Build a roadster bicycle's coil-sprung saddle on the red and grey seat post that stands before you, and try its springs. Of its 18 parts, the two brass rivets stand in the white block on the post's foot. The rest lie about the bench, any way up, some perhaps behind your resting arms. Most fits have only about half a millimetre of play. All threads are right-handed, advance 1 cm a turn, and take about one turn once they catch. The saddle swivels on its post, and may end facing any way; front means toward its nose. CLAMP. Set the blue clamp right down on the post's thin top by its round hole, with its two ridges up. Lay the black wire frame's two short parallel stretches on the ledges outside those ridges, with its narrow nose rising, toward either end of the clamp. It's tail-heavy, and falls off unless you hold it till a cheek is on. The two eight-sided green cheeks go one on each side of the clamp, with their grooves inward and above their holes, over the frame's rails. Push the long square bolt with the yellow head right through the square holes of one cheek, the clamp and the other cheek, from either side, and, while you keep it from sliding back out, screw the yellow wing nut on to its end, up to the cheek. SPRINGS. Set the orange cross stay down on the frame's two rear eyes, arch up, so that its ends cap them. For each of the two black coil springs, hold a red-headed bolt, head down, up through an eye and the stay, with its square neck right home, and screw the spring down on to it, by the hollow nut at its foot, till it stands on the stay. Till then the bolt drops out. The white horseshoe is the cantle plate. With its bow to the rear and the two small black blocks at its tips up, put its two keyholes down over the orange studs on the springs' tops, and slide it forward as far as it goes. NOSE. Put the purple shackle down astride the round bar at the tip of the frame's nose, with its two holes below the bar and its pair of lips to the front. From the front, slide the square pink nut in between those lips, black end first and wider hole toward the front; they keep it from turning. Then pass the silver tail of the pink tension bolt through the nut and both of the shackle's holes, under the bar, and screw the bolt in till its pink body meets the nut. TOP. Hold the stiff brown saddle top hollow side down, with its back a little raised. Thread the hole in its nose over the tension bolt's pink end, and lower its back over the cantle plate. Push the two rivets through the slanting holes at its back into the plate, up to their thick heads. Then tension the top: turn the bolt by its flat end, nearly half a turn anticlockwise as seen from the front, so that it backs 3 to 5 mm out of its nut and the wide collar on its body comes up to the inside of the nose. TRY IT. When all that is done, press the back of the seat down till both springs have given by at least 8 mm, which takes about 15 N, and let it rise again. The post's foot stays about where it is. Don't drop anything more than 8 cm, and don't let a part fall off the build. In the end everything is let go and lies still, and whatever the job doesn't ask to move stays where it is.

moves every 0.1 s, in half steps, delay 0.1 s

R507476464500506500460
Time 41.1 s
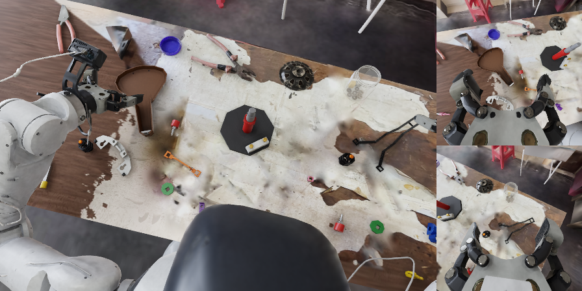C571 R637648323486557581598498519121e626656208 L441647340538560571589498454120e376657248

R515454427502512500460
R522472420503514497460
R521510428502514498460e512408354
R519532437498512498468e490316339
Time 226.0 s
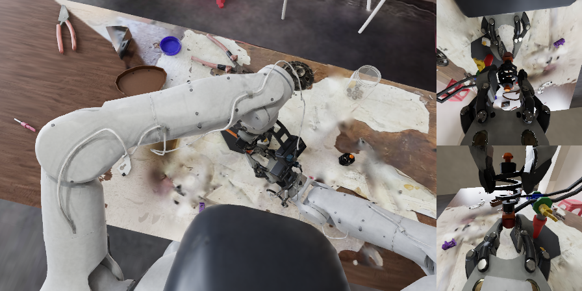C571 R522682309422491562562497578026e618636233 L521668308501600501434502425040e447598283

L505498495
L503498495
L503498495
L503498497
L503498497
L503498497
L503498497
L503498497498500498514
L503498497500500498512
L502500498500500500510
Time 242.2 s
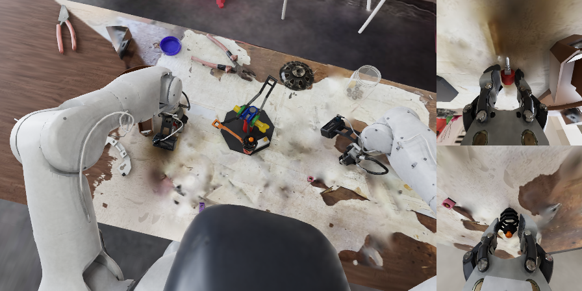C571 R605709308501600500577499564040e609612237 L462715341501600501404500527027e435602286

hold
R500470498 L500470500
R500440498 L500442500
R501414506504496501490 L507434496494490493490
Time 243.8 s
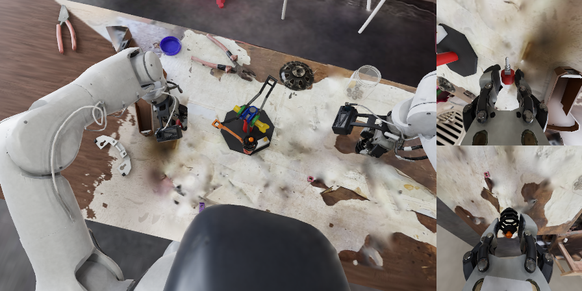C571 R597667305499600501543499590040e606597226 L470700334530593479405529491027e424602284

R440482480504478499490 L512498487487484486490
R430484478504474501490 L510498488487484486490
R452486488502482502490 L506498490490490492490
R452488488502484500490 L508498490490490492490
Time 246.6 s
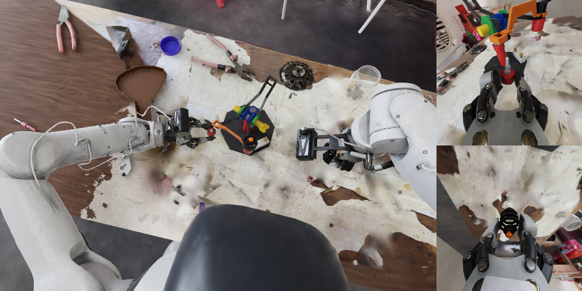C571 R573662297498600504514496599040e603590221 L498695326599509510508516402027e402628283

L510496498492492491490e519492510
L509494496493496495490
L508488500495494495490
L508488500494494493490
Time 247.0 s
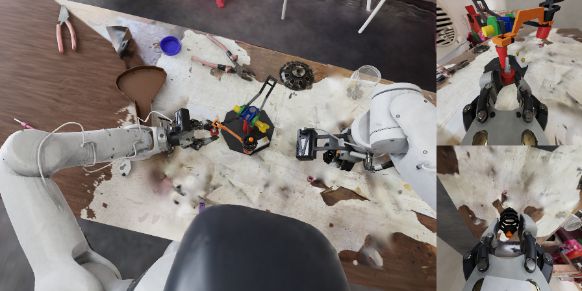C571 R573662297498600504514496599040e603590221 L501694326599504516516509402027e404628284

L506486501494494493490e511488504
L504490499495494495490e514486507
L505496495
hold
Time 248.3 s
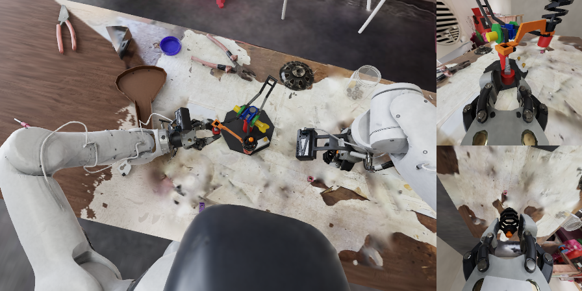C571 R573662297498600504514496599040e603590221 L502691326598500521521505402027e405627285

L502494502e509496504
hold
hold
hold
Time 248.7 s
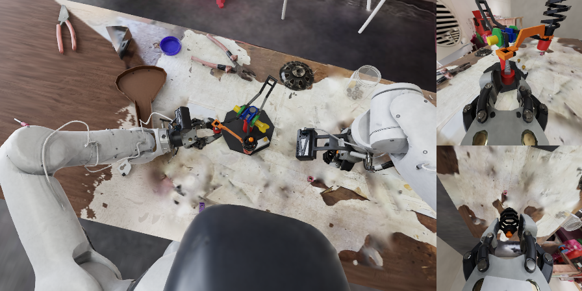C571 R573662297498600504514496599040e603590221 L502690326598499520520505402027e406626285

hold
L498496502
L498490502
L498492500
L500492498
L500490498e509484502
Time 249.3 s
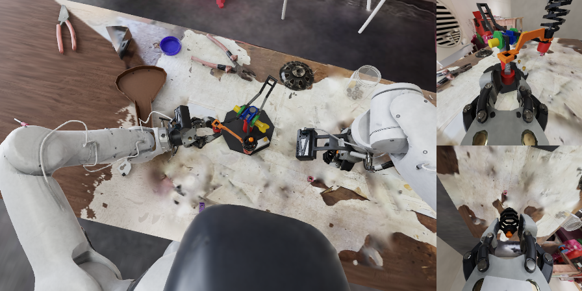C571 R573662297498600504514496599040e603590221 L502689327598499520520505402027e406625285

L500492500e511484504
L502492498
L500490498
L498492500
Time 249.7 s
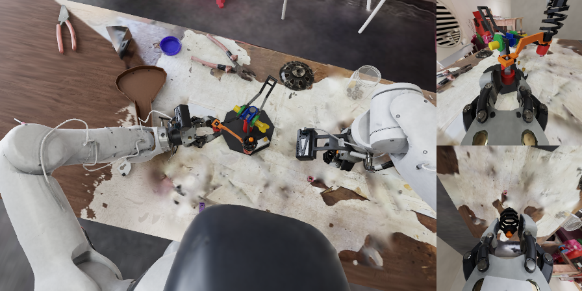C571 R573662297498600504514496599040e603590221 L502687327598499520520505402027e407623285

hold
hold
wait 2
L504500489
L508500478500496500490
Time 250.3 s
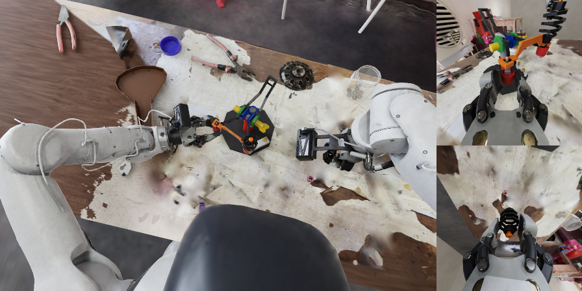C571 R573662297498600504514496599040e603590221 L502686326598499520520505402027e407622285

L511500473
L513500473498496498490
L515500476498494500490
L517500474500496500490
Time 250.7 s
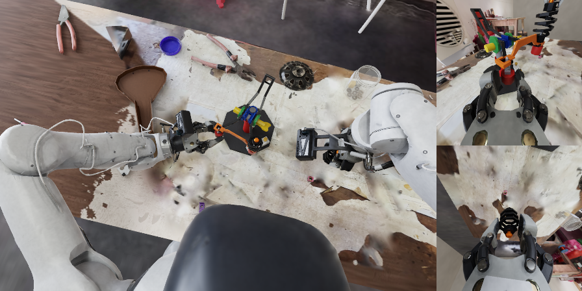C571 R573662297498600504514496599040e603590221 L504687322597499524524505403027e406622284

L519496475500496498490
L520498477500496498490
L521500475500496500490
L521502475500496500490
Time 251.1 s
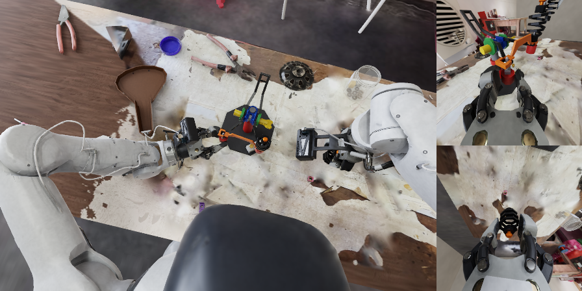C571 R573662297498600504514496599040e603590221 L508686318596499528528505404027e406622284

L523500475498496500490
L524502477498496500490e519500510
L526500478500496498490e523500511
L526502478
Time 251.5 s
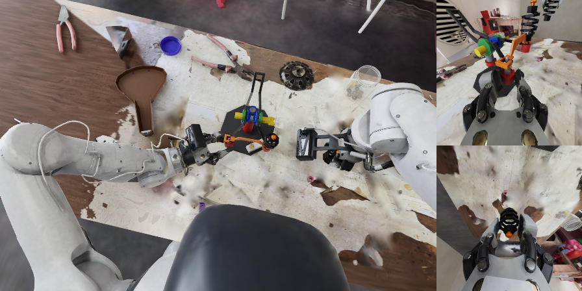C571 R573662297498600504514496599040e603590221 L512686314595499532532505405027e408622286

L526502480500496500490
L527500484
L529500482498496500490
L529502483
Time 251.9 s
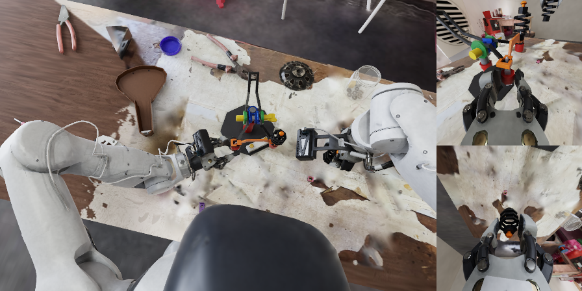C571 R573662297498600504514496599040e603590221 L517686311593499536536505407027e412623287

L529502483500498498490
L526500488500496498490
L518500490e529496510
L516500490e531492510
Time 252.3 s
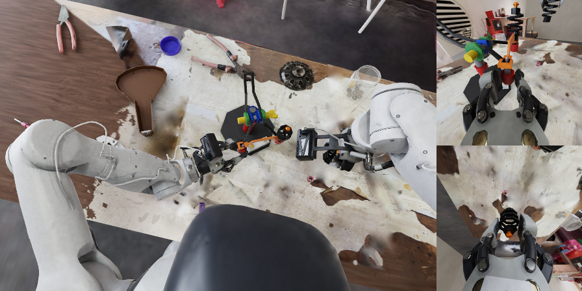C571 R573662297498600504514496599040e603590221 L521686310592499538538505408027e414624289

L515502493500500502490
L513500495500498500490
L515498495
L513500495500498500490
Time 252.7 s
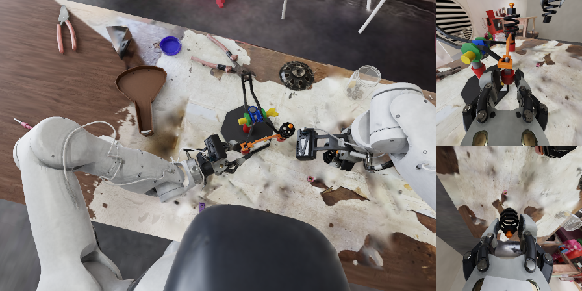C571 R573662297498600504514496599040e603590221 L524686309592499539539505408027e418623290

L503502497500502500490e517490503
L495502495500508500490e515484501
L496500499502506502490
hold
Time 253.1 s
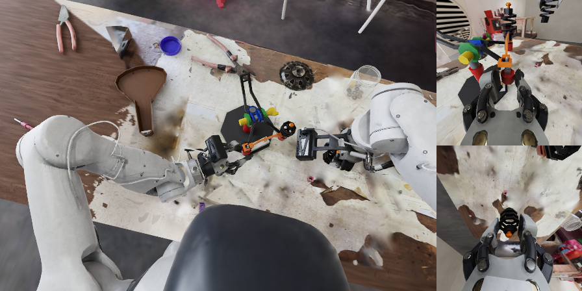C571 R573662297498600504514496599040e603590221 L524686308593499537537504407027e420622290

hold
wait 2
L498498502499504504490
L497498505500506508490
L497496505
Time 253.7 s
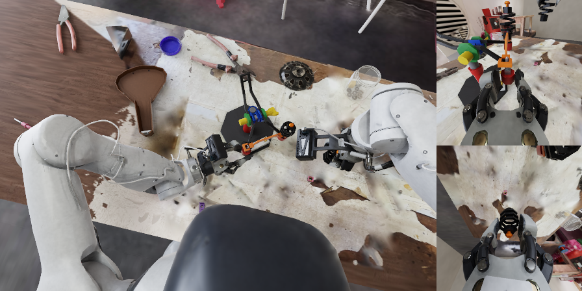C571 R573662297498600504514496599040e603590221 L524686308594501535535505406027e421621290

hold
hold
hold
L500496498
L500490498
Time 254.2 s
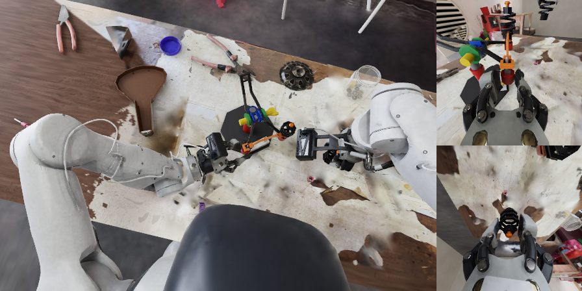C571 R573662297498600504514496599040e603590221 L524686309594503534534506406027e420619290

L500490500
L500490500
L500488500
L500490500
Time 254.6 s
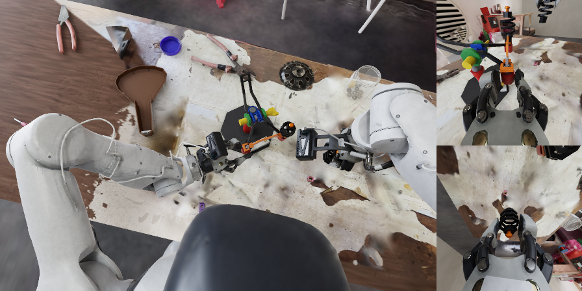C571 R573662297498600504514496599040e603590221 L524684309594503534534506406027e420617289

L500490500
L500488500
L502488500
L500494500
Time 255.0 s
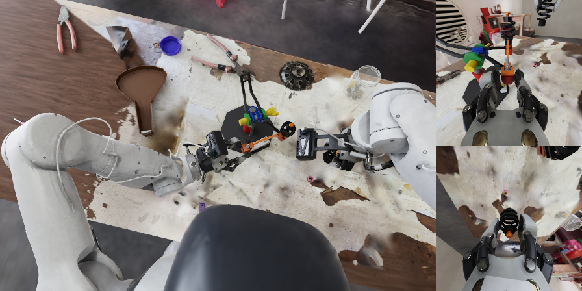C571 R573662297498600504514496599040e603590221 L524682309594503534534506406027e419616288

hold
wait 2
R471498506500504500490
R441496513500510500490
R428496516500510500490
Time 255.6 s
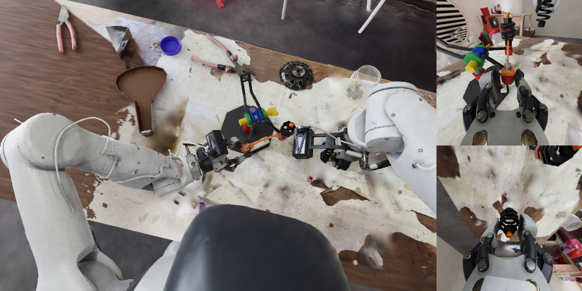C571 R570662297498600504516496599040e601589222 L524682309594503534534506406027e419615288

R457498509
R457498509500506500490
R441498513498510502490
R428496516498510500490
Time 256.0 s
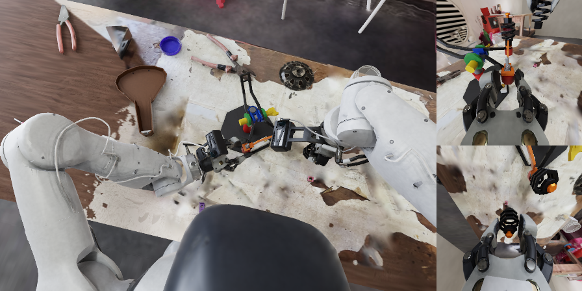C571 R558661300498600504523496597040e594586227 L524682309594503534534506406027e419615288

R457498511500506500490
R457498509500506500490
R441498513500510500490
R428496516500510498490
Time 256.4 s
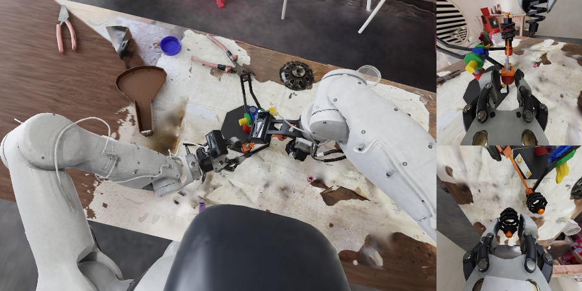C571 R547661302498600504529497596040e586584231 L524681309594503534534506406027e419615288

R457498509500506498490
R457498509500506500490
R448498513500510500490
R443498512500508500490e446494514
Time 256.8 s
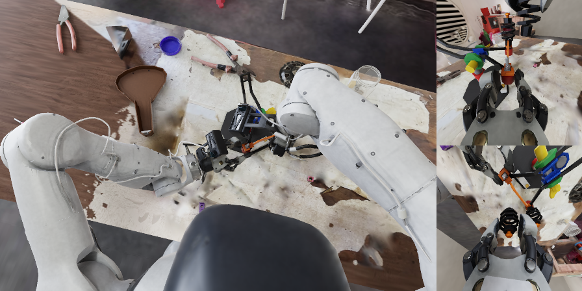C571 R536660305498600504535497594040e578583235 L524681309594503534534506406027e419615288

R455498510500506500490e451492509
R479498509
R483502508500504500490
R481506506
